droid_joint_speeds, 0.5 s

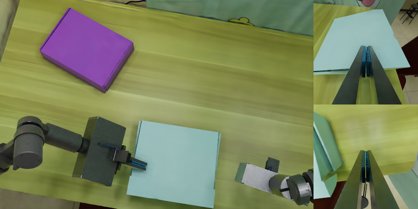R joints 21 95 89 109 -17 -5 31, 279 -274 98, 12 -2 -99, -17 -99 0, 1. L joints -96 -81 140 -116 -44 73 36, 267 26 98, -8 -77 -64, -100 6 6, 2. Camera 181 -30 1064, 25 4 -97, 16 -99 0

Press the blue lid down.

[0.00, 0.00, 0.00, 0.00, 0.00, 0.00, 0.00, 0.98, -0.02, -0.03, 0.07, 0.17, 0.03, 0.00, 0.10, 0.97]
